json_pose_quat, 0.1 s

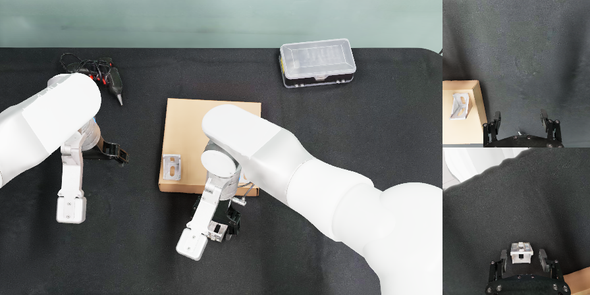R 435 4 38, -22 9 -97, 39 92 0, 56. L 541 219 118, 11 -1 -99, 4 100 0, 69. Camera 99 -6 1088, 43 0 -90, -1 -100 0
{"right": {"position": [0.435, 0.004, 0.038], "rotation": [0.120, -0.200, -0.972, -0.024], "gripper": 0.056}, "left": {"position": [0.541, 0.219, 0.118], "rotation": [0.055, 0.022, 0.998, -0.003], "gripper": 0.069}}

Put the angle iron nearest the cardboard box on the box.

{"right": {"position": [0.434, 0.004, 0.030], "rotation": [0.120, -0.199, -0.972, -0.022]}, "left": {"position": [0.541, 0.219, 0.119], "gripper": 0.070}}
